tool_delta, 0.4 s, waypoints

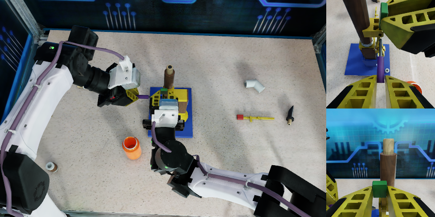R 5 577 310, 1 -10 99, 100 1 -1, 17. L -75 604 322, 75 66 -2, 0 -2 -100, 9. Camera 826, 1 90 43, 100 -1 0

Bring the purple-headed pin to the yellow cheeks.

R502501500500500501483 L503500501500500500491
